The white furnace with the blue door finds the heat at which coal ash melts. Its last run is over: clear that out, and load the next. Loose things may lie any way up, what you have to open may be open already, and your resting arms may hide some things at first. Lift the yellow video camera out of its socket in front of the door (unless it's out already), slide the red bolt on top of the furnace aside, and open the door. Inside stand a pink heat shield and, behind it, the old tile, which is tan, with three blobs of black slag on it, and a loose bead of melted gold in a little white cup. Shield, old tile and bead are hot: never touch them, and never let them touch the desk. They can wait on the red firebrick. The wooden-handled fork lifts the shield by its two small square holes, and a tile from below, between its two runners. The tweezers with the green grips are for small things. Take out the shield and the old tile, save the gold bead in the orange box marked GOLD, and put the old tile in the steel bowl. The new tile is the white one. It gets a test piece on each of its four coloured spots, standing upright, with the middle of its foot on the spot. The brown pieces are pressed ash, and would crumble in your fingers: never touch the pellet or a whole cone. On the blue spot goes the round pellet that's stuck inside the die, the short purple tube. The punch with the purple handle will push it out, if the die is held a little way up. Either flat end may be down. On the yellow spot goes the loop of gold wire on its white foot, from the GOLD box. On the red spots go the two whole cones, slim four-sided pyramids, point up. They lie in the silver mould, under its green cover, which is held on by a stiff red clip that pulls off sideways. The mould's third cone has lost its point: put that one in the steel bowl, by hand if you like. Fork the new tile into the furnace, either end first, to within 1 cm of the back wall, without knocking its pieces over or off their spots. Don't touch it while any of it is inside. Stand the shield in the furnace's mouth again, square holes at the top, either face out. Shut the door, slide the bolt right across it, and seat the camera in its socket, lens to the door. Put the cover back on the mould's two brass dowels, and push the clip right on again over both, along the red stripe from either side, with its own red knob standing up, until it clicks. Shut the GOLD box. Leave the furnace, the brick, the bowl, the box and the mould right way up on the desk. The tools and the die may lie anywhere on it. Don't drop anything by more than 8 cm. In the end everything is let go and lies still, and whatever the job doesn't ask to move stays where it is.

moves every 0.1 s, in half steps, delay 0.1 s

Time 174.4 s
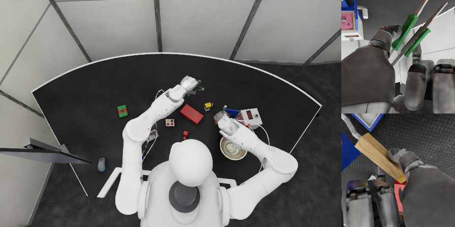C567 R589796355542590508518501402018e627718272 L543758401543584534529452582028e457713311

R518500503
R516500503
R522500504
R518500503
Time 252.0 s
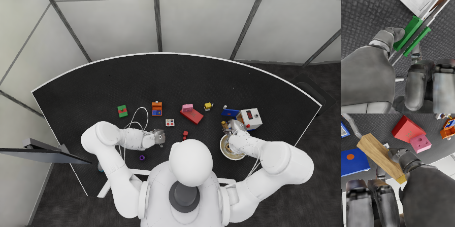C567 R586770338478595522432501427018e597658268 L476810328482594529589503546019e423691298

L538490505498506498500e471532492
L541482513498506498500e463540487
L534474524e459544481
L520468531502498500500e456544475
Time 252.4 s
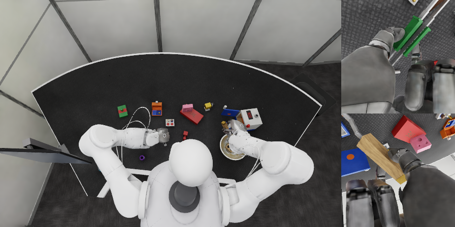C567 R586770338478595522432501427018e597658268 L484807330484594529590502543019e417697296

L502468532502494502500e460538475
L492472529500492502500e468530476
L489484519e481518485
L495494508e494506494
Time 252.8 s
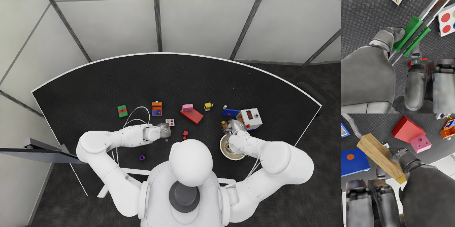C567 R586770338478595522432501427018e597658268 L485801336482594529589503546019e410704291

hold
hold
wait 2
L506500498e500502500
L522502494497500492500e502510502
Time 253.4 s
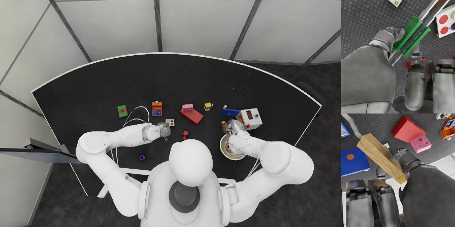C567 R586770338478595522432501427018e597658268 L484800337482594529589503546019e409705291

L545502487495500482500e504522506
L565502481490498475500e504534506
L581500478488496467500e507544508
L592494475485494461500e508552505
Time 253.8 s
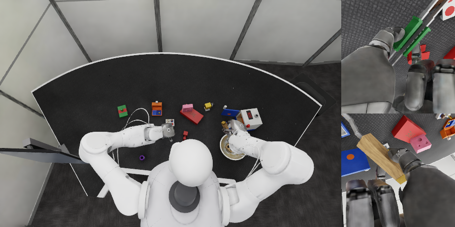C567 R586770338478595522432501427018e597658268 L495800334496597524588492547019e410711292

L601486477481490455500e508562501
L599478479478486449500e510570495
L595468485478482445500e509574489
L586462496476476444500e509578483
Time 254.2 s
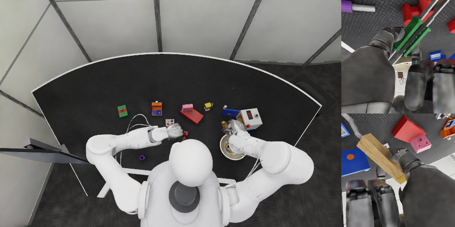C567 R586770338478595522432501427018e597658268 L517796330530595511576469557019e412725291

L571458509474470442500e510582473
L550456524474466442500e510582465
L527460538474460442500e507578457
L500468550472454446500e506574449
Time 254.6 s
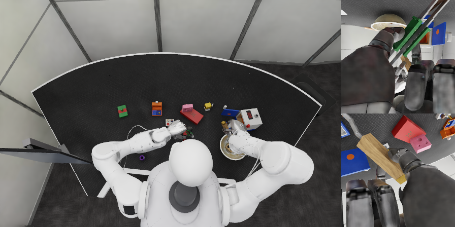C567 R586770338478595522432501427018e597658268 L530786334566575507542455579019e414741285

L472482556470452450500e506568441
L448496562473450454500e506562437
L428514561473448460500e505554435
L414526554475450464500e503544436
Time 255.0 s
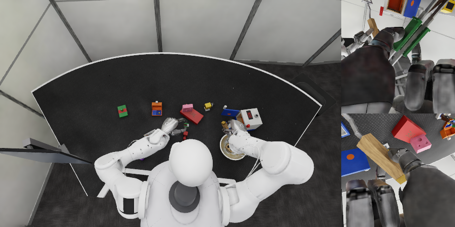C567 R586770338478595522432501427018e597658268 L523783346584550523495466594019e415755273

L403536547478452470500e502536438
L402540535480454475500e502528442
L409542523483460481500e500522450
L421538516485468485500e501516458
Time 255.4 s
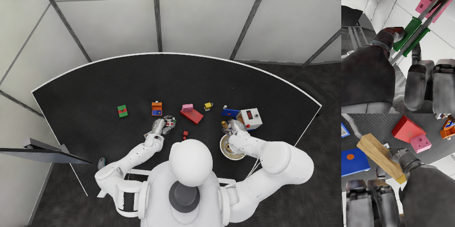C567 R586770338478595522432501427018e597658268 L503790356581537546456486589019e415763260

L440528508489476491500e500510470
L466518502494486494500e501506482
L488506501e502502494
hold
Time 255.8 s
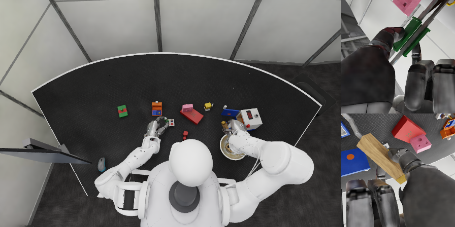C567 R586770338478595522432501427018e597658268 L492795357576536555443495582019e415765254

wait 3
L498500498504500496500e506506494
L494504494507500489500e513514481
L491506493507500489500e515516479
L496504496504500494500e509510487
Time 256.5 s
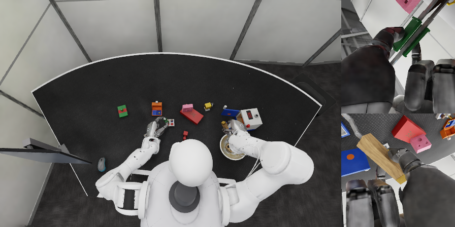C567 R586770338478595522432501427018e597658268 L491795357577530556443495582019e417766252

hold
hold
hold
hold
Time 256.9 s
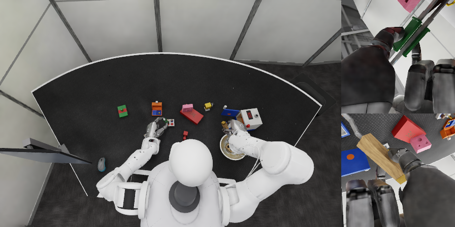C567 R586770338478595522432501427018e597658268 L491796357578529556443496582019e418767251

L500508500
L502516500500500502500
L502516500
L500512500e519514487
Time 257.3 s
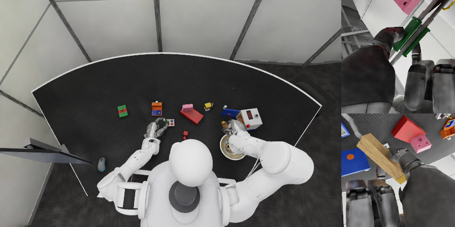C567 R586770338478595522432501427018e597658268 L491798357578529556443495582019e419768251

L500512500e521516482
L502516500
L502508500
hold
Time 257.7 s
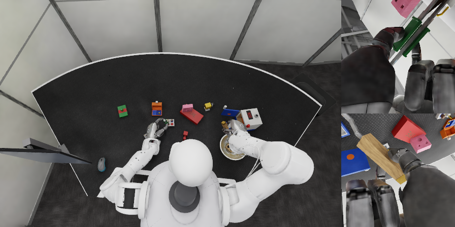C567 R586770338478595522432501427018e597658268 L491801357578529556443495582019e421770249

L496500500498500504514
L492502499495498508514
L494502500496498506506
Le506504494
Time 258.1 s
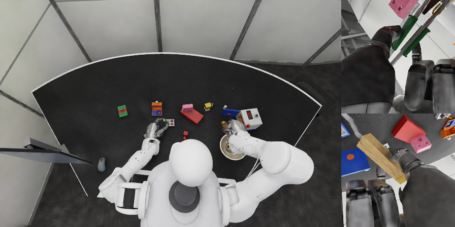C567 R586770338478595522432501427018e597658268 L490801357576533556442495581027e420769249

Le507506491
hold
L500488496
L498476494
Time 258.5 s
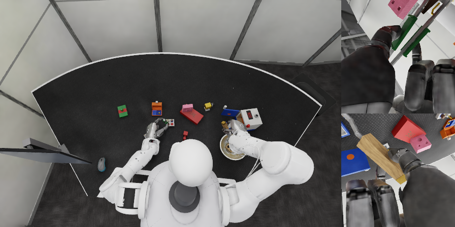C567 R586770338478595522432501427018e597658268 L491800356576533556442495582028e420769248

L494474496
L494474496
L496474496
L496474496e495498486
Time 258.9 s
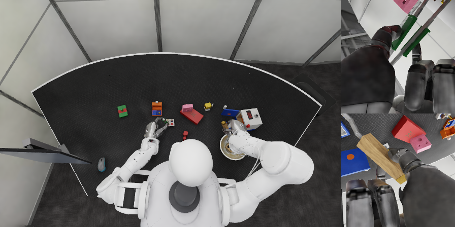C567 R586770338478595522432501427018e597658268 L490794356576533556442495581028e418768247

L496474496e497500484
L498480496
L498490498
hold
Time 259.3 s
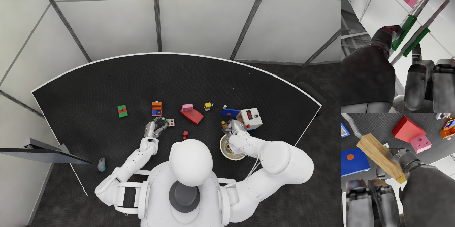C567 R586770338478595522432501427018e597658268 L489790355576533556442495581028e417767246

hold
hold
L504498500500502502500e500500502
L518492497502508504500e499498510
L540482495506514506500e497494520
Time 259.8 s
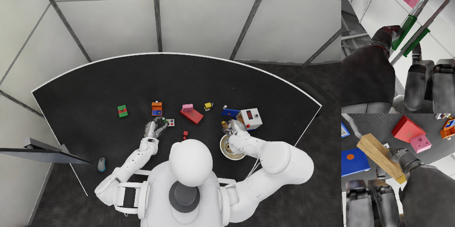C567 R586770338478595522432501427018e597658268 L490790355576534555444494582028e416767247

L557472490511522509500e496492530
L571466483515528513500e493488539
L580466474517532517500e493484545
L586466466518536521500e492478551
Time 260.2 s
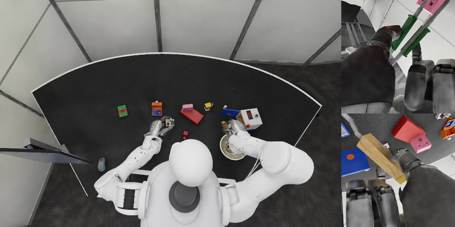C567 R586770338478595522432501427018e597658268 L506783350583537541463481591028e415764255

L585470458520538523500e490472557
L580478448522542526500e488466559
L568486443524542532500e488460557
L556500436525542536500e486452555
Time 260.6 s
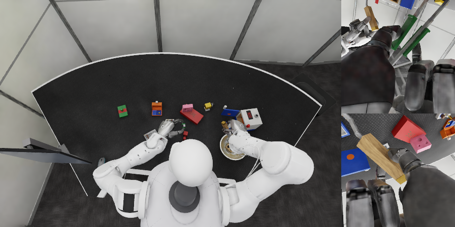C567 R586770338478595522432501427018e597658268 L521779341585547524493464593028e413758265

L538512439525542538500e484446555
L518526439527540542500e483440549
L498534444527536544500e481436543
L477542454523534546500e482432535
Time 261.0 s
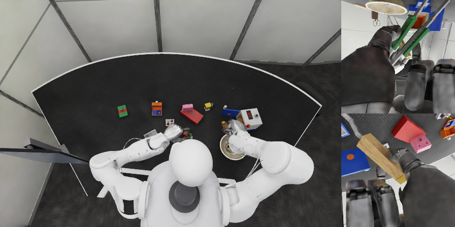C567 R586770338478595522432501427018e597658268 L528784327572569510534452581028e409746276

L457548463524530548500e480430530
L440550472523526546500e479430522
L422548482521524547500e479430514
L413542490519520547500e480432505
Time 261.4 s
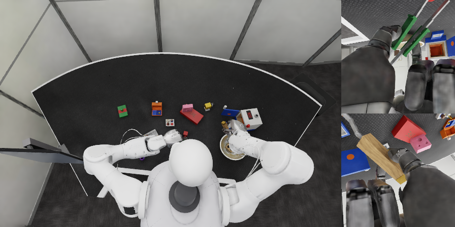C567 R586770338478595522432501427018e597658268 L517795318545589510567459562028e405732282

L405538495517514545500e480436499
L404530501515512541500e481440491
L402526503515510539500e483446487
L406518505513506535500e483450483
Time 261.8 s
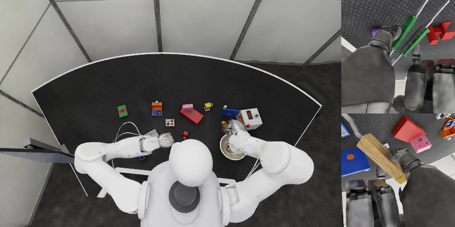C567 R586770338478595522432501427018e597658268 L496803317515597518584477549028e401718281

L412512504510504531500e485458481
L418508504510504527500e486462479
L430504503508502524500e489470481
L440500502507500520500e489476481
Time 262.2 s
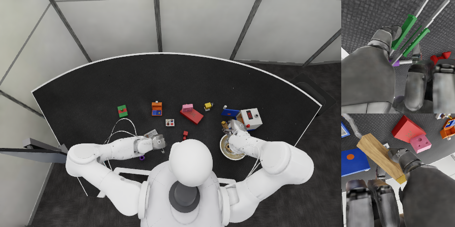C567 R586770338478595522432501427018e597658268 L478806317494597525589494545028e398709277

L450500502505500516500e491480483
L460500501505500514500e493486486
L474498500503500510500e495490490
L486498501e498494494
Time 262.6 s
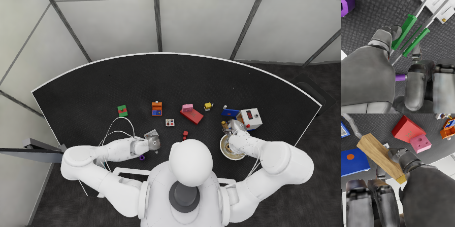C567 R586770338478595522432501427018e597658268 L468806317483594529589503545028e396705274

L494500500e500498498
hold
hold
hold
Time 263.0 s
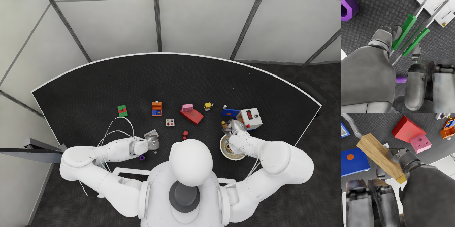C567 R586770338478595522432501427018e597658268 L466806317482594529589504545028e396705273

hold
L498510506
L497520510
L498516506
L498514504e524478532
L496516506e529472540
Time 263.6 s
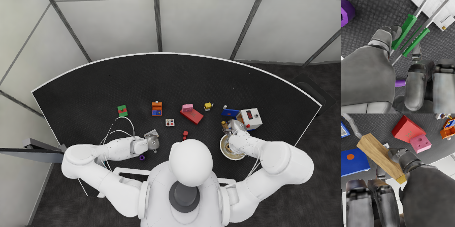C567 R586770338478595522432501427018e597658268 L466810318482594529589504545028e398705276

L497514510
L496516506
L496516504e524488528
L498516506e531482536
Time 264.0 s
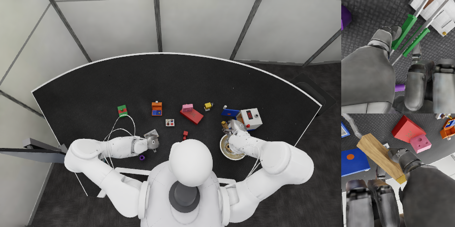C567 R586770338478595522432501427018e597658268 L465813320482594529589504545028e402702282

L499514510
L496516506
L498510502e517494517
Le515490513
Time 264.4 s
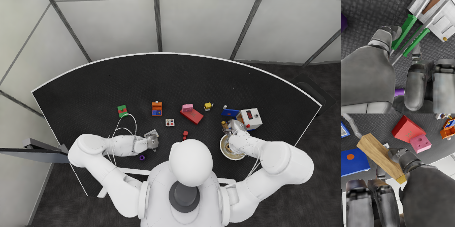C567 R586770338478595522432501427018e597658268 L464816321482594529589504545028e406701287

L500502500494500498487
L500506496490498495487
L500504496494498496500
Le511492509
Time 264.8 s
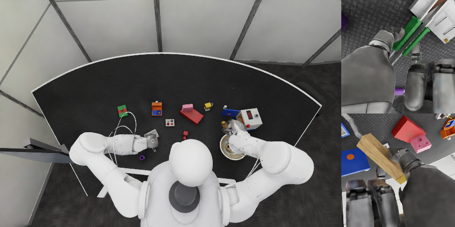C567 R586770338478595522432501427018e597658268 L464817321483595525589504546019e408700288

Le511492509
hold
L500488500
L500476500
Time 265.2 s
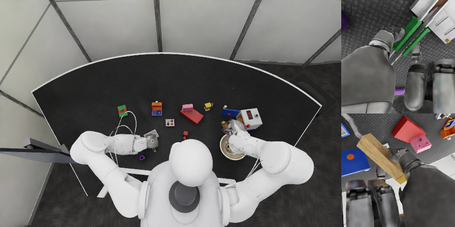C567 R586770338478595522432501427018e597658268 L464816321483596524589504546019e409698289

L500472502
L500472502e514464503
L500472500e518460505
L500472502
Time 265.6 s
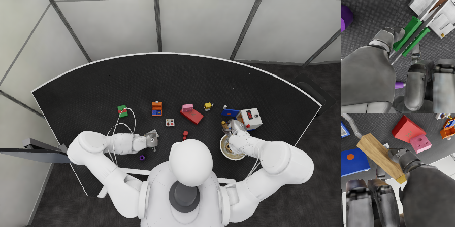C567 R586770338478595522432501427018e597658268 L464811321483596524589504546019e409694288

L500476502
L498488500
Le508492503
Le508492505
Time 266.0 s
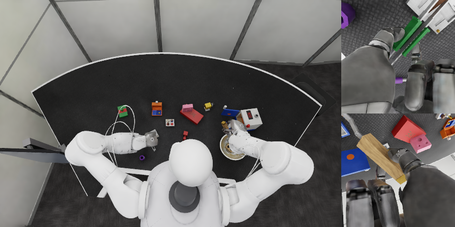C567 R586770338478595522432501427018e597658268 L464807321483596524589504546019e409690287

hold
hold
hold
L506500504500502500500e502502502
L519498513502504500500e500510504
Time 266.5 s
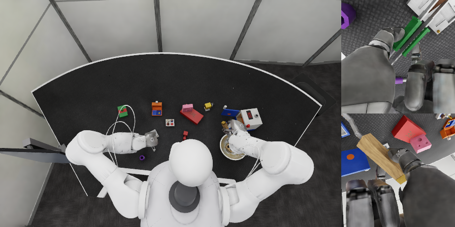C567 R586770338478595522432501427018e597658268 L464807321484596524589504546019e410690287

L532498522502506502500e498522506
L542496531502506502500e497532508
L547490537500506500500e495538508
L547484541e494542506
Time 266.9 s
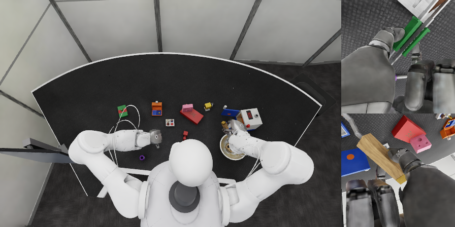C567 R586770338478595522432501427018e597658268 L472806327484595526591503542019e409695289

L543480543e494544504
L535478542500496500500e494542502
L525476538500494500500e494538498
L516476533498494500500e494532496
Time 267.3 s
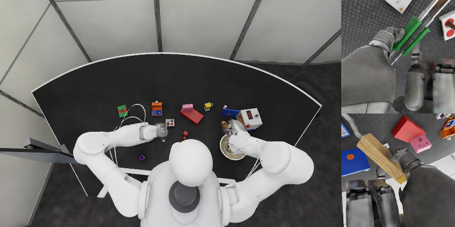C567 R586770338478595522432501427018e597658268 L481800337484595527591503542019e408703289

L508484524498494500500e496524498
L503490514e498514498
L500498504e500506500
hold
